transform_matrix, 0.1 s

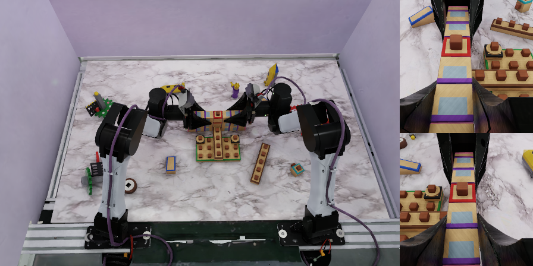R 398 -56 85, -3 100 -1, 100 3 0, 31. L 397 11 71, 1 -100 -2, -100 -1 0, 31. Camera -166 52 944, 50 -1 -87, -1 -100 0
right matrix: -0.002 1.000 -0.026 0.398 0.015 0.026 1.000 -0.056 1.000 0.001 -0.015 0.085; gripper: 0.031
left matrix: 0.004 -1.000 0.007 0.397 -0.019 -0.007 -1.000 0.011 1.000 0.003 -0.019 0.071; gripper: 0.031

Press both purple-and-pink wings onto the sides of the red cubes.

right matrix: 0.001 1.000 -0.018 0.399 0.024 0.018 1.000 -0.055 1.000 -0.002 -0.024 0.084; gripper: 0.049
left matrix: 0.004 -1.000 0.007 0.396 -0.019 -0.007 -1.000 0.011 1.000 0.003 -0.019 0.071; gripper: 0.050
